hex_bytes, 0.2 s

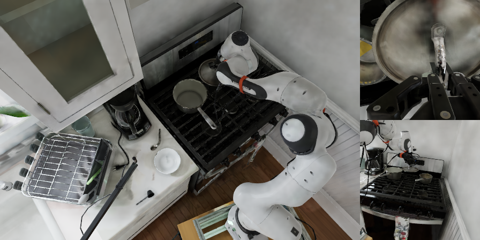R 203 989 805, -10 94 34, -94 2 -33, 13. Camera 1198, 0 90 44, 100 0 0

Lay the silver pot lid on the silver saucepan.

7AC6E684983C80688AFFE
